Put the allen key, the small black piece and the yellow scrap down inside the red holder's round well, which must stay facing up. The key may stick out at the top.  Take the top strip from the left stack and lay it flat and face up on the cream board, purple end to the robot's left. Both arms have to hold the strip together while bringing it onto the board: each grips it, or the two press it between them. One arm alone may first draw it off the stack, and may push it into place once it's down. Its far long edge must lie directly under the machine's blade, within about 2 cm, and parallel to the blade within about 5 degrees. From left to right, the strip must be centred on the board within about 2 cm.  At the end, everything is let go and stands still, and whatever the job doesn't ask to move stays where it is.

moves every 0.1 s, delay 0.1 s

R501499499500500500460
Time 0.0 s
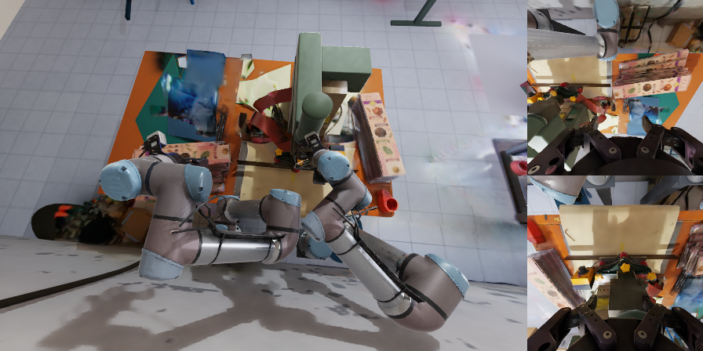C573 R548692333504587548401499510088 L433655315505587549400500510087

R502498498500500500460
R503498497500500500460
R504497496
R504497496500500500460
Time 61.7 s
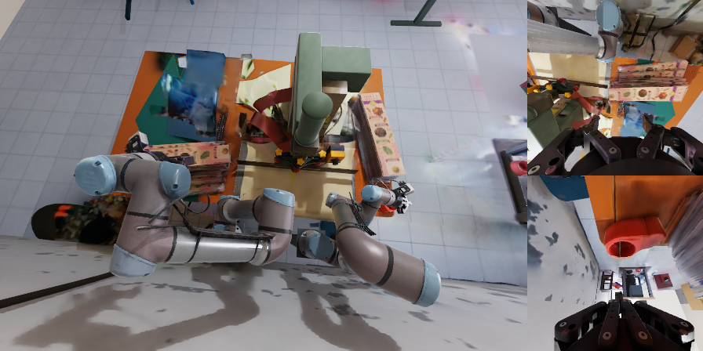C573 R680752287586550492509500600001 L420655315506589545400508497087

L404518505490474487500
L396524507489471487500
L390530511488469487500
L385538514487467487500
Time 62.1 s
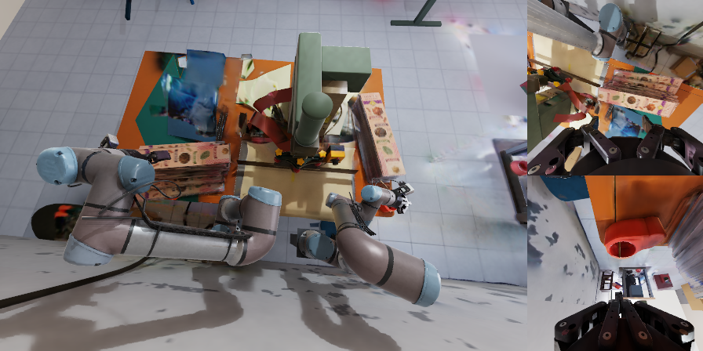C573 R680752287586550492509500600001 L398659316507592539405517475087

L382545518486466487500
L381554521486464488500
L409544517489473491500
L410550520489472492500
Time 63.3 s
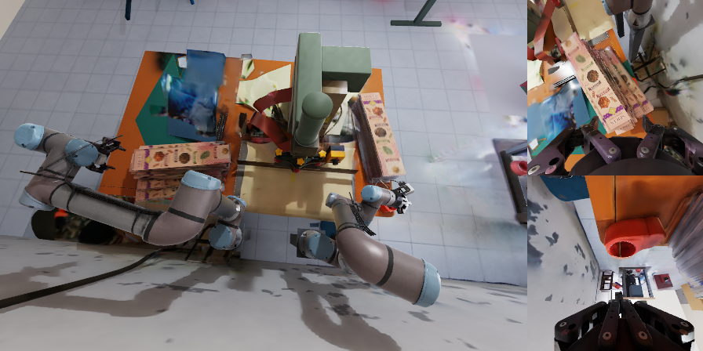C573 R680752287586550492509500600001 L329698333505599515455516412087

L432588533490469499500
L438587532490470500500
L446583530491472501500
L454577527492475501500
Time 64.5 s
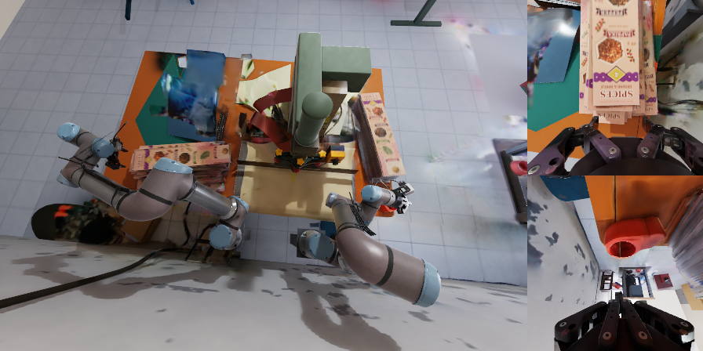C573 R680752287586550492509500600001 L300742350500600500506500400087

L499502500
L500502500
hold
hold
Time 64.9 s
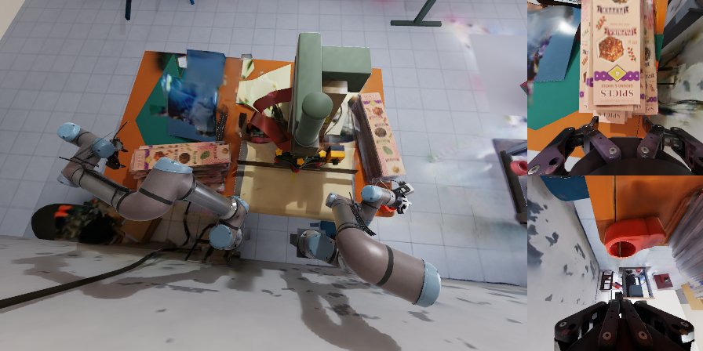C573 R680752287586550492509500600001 L300743350500600500507500400087

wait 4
R500500501
R498501504501500501500
R496503509502500503500
R492505515503499505500
R488507521504499508500
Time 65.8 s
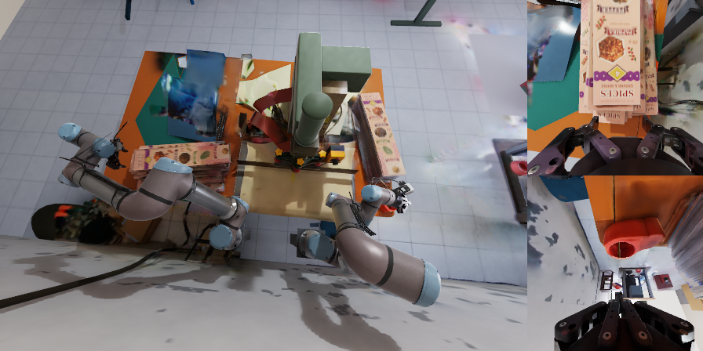C573 R680753288586551492509500600001 L300743350500600500507500400087

R484509526504499510500
R479510530505500513500
R473511533505501515500
R467511533505502517500
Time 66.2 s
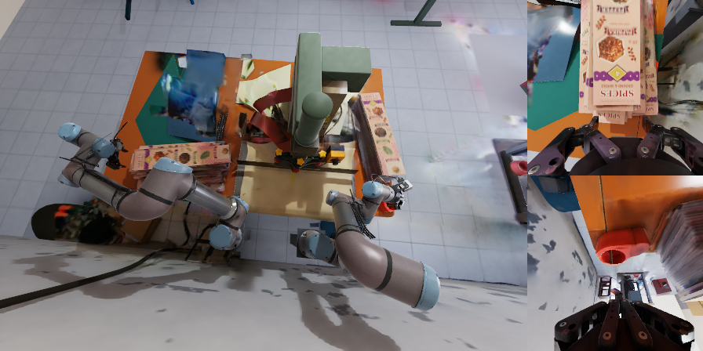C573 R676755294582558495508497600001 L300743350500600500507500400087

R461510532505503519500
R455509529505505520500
R450506525504507521500
R444503520503509522500
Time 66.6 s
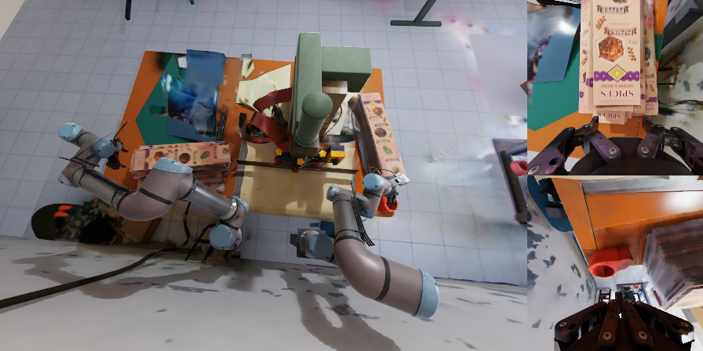C573 R668757302572569496511494599001 L300743350500600500507500400087

R439500513502511522500
R435496506500512523500
R432491498499514522500
R429486490497516522500
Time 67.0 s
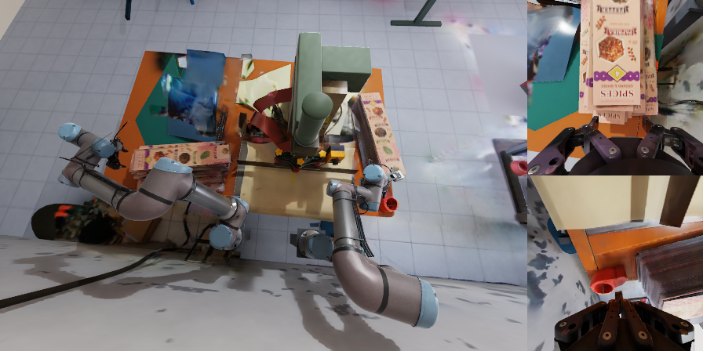C573 R656758306559580493519494598001 L300743350500600500507500400087

R428481482495518521500
R428477475494519519500
R429473468493520518500
R431469463492520516500
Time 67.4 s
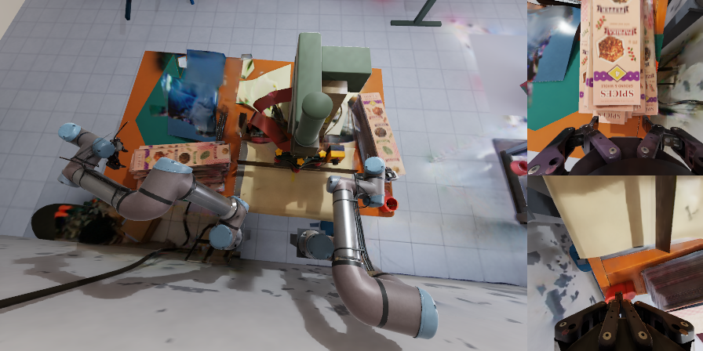C573 R637754304540590483534503594001 L300743350500600500507500400087

R433466459491520514500
R437464456490520512500
R442463455489519510500
R447464455489518509500
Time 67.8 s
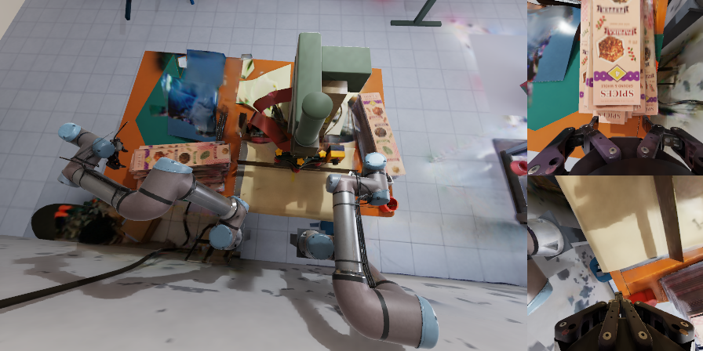C573 R621747295525592471548514587001 L300743350500600500507500400087

R453465457490516507500
R460468460491515506500
R467472465492513504500
R474477471493510503500
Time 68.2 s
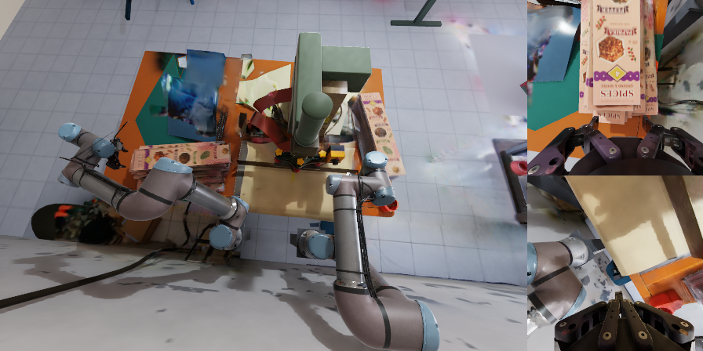C573 R609739285514591461558525578001 L300743350500600500507500400087

R481483479495507502500
R488489487497505501500
R493493492498503501500
R496496496
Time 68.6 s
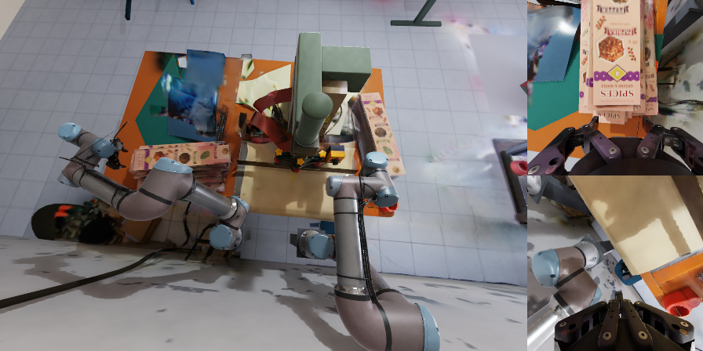C573 R604734280509589456563529572001 L300743350500600500507500400087

R498498498
hold
hold
hold
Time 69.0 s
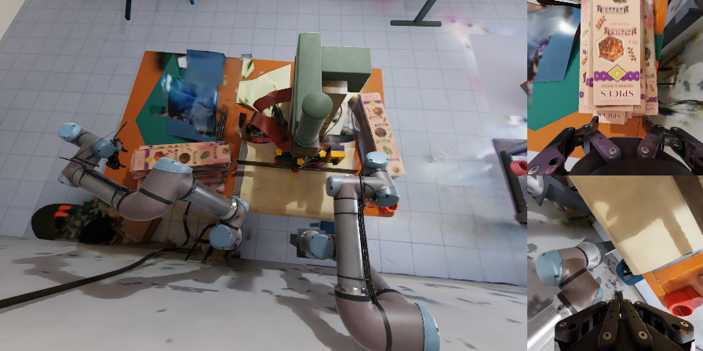C573 R603733279508589455563530571001 L300743350500600500507500400087

hold
R498499503500499500500
R492497512501495499500
R482493525503490498500
R468489540505485498500
R452484554507479497500
R435480563508474497500
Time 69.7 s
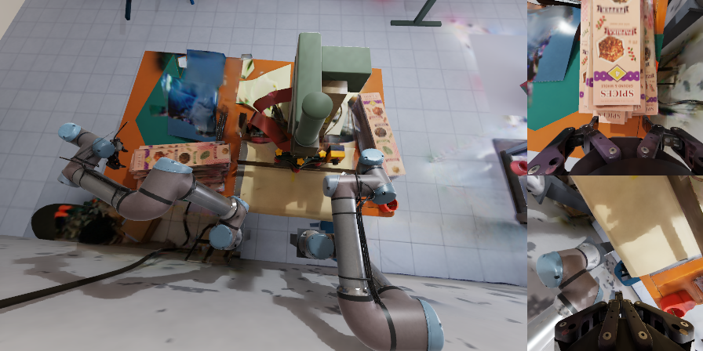C573 R599732284512590457559528576001 L300743350500600500507500400087

R418477567510470498500
R402474564511467498500
R389472557511465500500
R411478541509473500500
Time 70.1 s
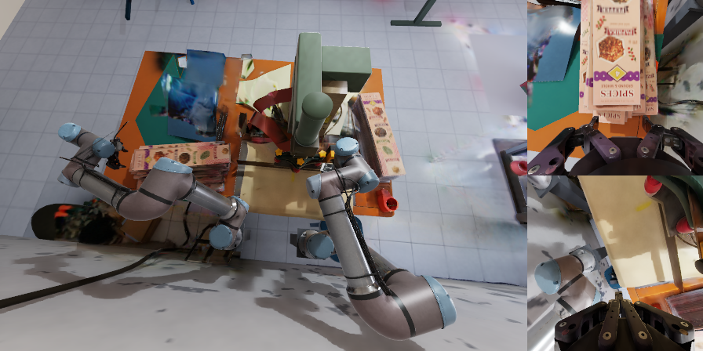C573 R582727300523592468540521589001 L300743350500600500507500400087

R406478531509473501500
R404479522508474502500
R400478514508473502500
R402479507508474503500
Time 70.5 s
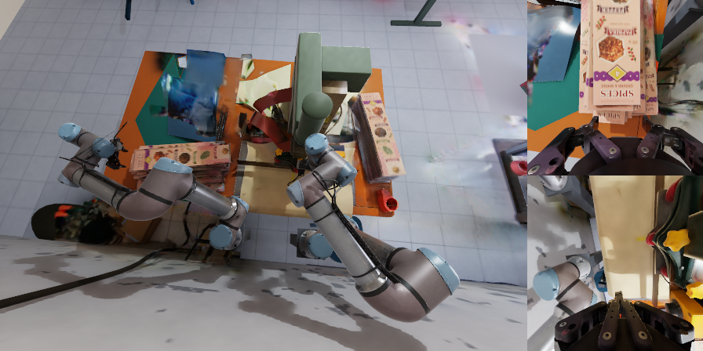C573 R559721309528594482518514597001 L300743350500600500507500400087

R414481501507478503500
R434486498505483502500
R456491497503489502500
R474495498502494501500
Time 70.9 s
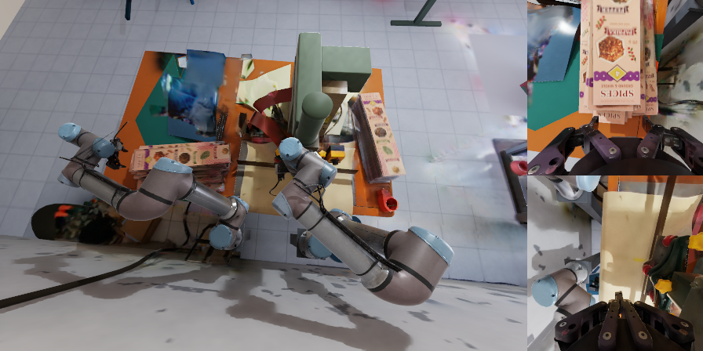C573 R538716311529595492499508600001 L300743350500600500507500400087

R487497499501497500500
R493499500
R497499500
hold
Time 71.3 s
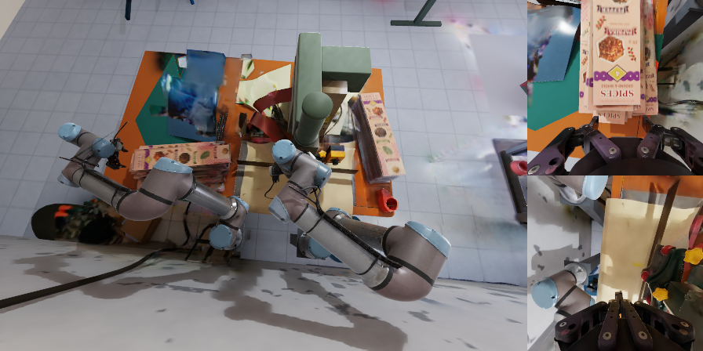C573 R534715310528596494495507600001 L300743350500600500507500400087

hold
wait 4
R494501504500500501500
R475501515500500503500
R447503532501500506500
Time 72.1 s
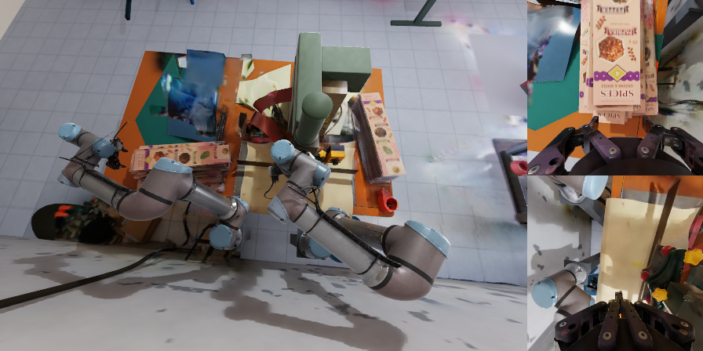C573 R533715311529596495495507600001 L300743350500600500507500400087

R415508551501500509500
R384516570502500512500
R402515559502500510500
R385525569502500511500
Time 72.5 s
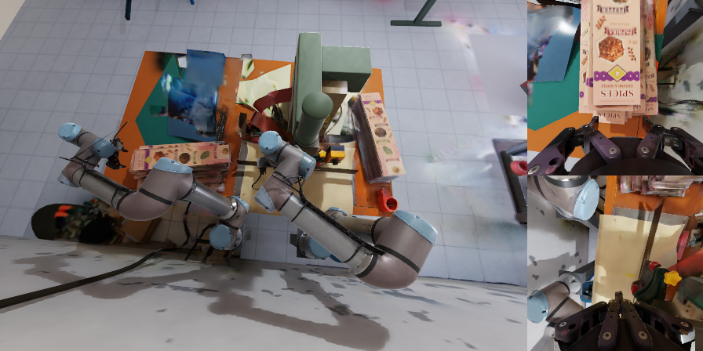C573 R516717322523597496495506600001 L300743350500600500507500400087

R415520550501500508500
R396531561501500510500
R382543568501500512500
R403538556501500510500
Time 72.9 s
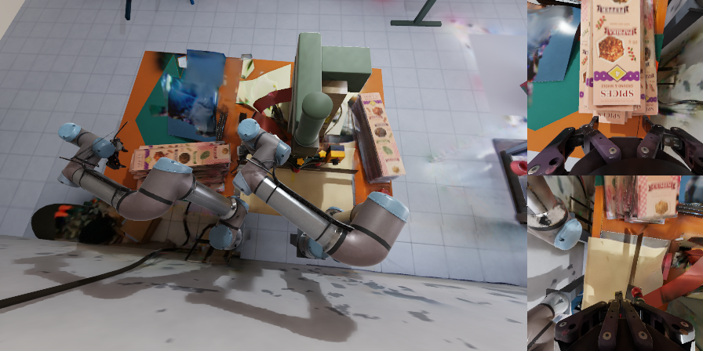C573 R492722337515599497494504600001 L300743350500600500507500400087

R395547560502499511500
R398552558502499511500
R404554554502499510500
R422547544501499508500
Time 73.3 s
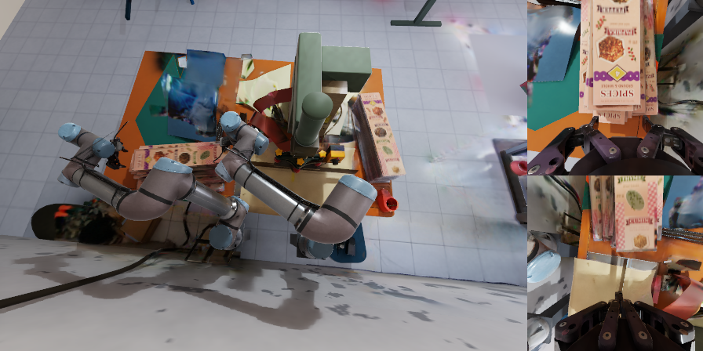C573 R468733352506600499494501600001 L300743350500600500507500400087

R446534530501500506500
R468521518500500504500
R483511509
R491505504
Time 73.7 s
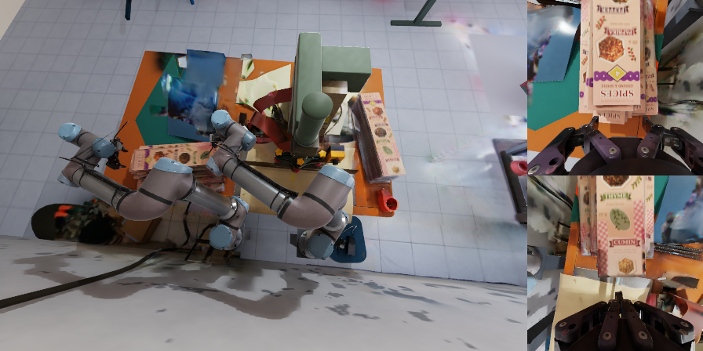C573 R453742361501600500494500600001 L300743350500600500507500400087

R496502502
R498501501
hold
hold
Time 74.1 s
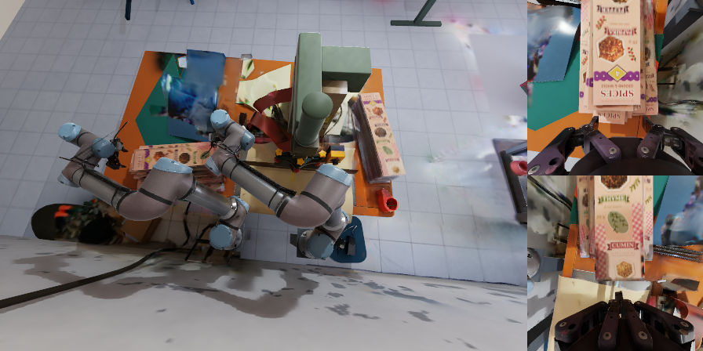C573 R451743362500600500494500600001 L300743350500600500507500400087

hold
hold
R498505499 L501504502500500499460
R495511498 L503508504500500499460
R494514497 L503511505500500500460
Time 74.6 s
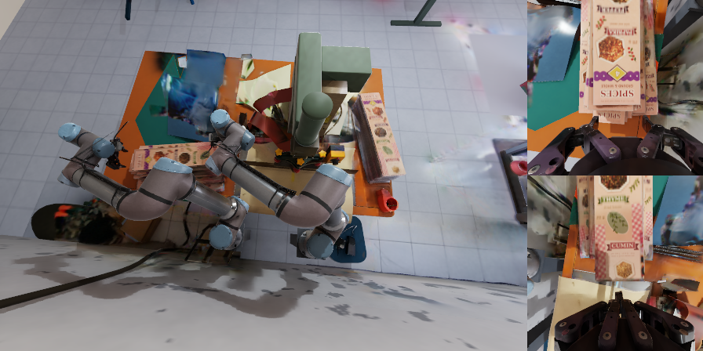C573 R451743362500600500494500600001 L300743350500600500507500400087

R494519497 L504517505
R495521498 L504522504500500500460
R497518498 L503519503500500500460
R498517499 L502519502500500499460
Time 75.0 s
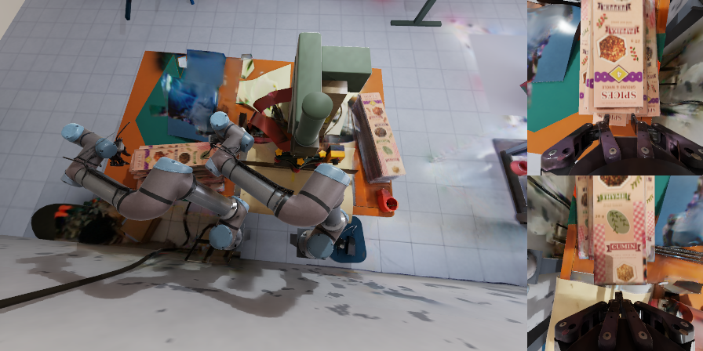C573 R450747362499600500494500600001 L301746351500600500507500400047

R499516499 L502518501500500499460
R499515499 L502516501500500499465
R498513499 L502515501500500499479
R497510498 L503512501500500500491
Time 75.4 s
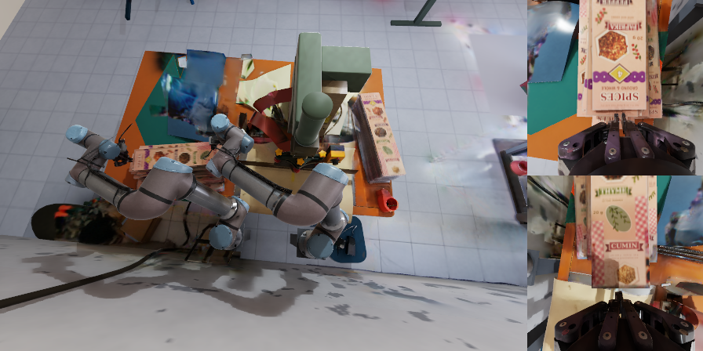C573 R449750362499600500494500600001 L301749351500600500507500400007

R496508498 L505510501500500500493
R494505498 L506507501
R494504498 L507505501
R493502499 L507502501
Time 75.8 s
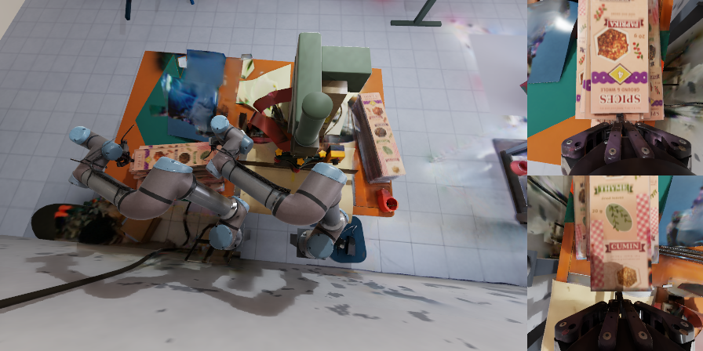C573 R448752361500600500494500600001 L302752351500600500507500400000

R493501499 L507501501
R494500499 L505500501
R496500499 L504500500
R496500499 L504501501
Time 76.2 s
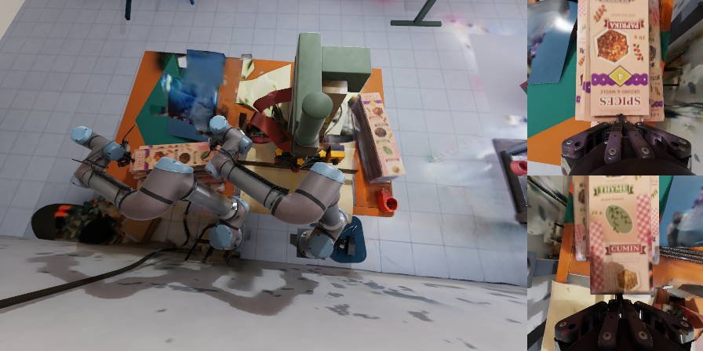C573 R447753361500600500494500600001 L303752351500600500507500400000

R497500499 L504501501
R497494499 L504497501
R497489499 L504492501
R500481498 L507484501
R502474498 L509477501
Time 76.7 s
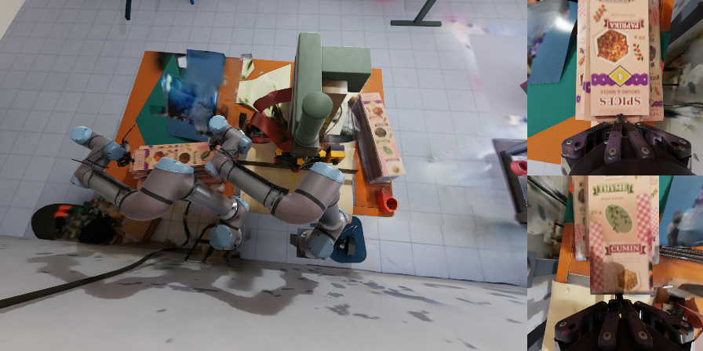C573 R447752361501600499494501600001 L303751351499600500507500400000

R502477498 L509481501
R501481499 L508486501
R500488499 L507492501
R498492499 L505496502
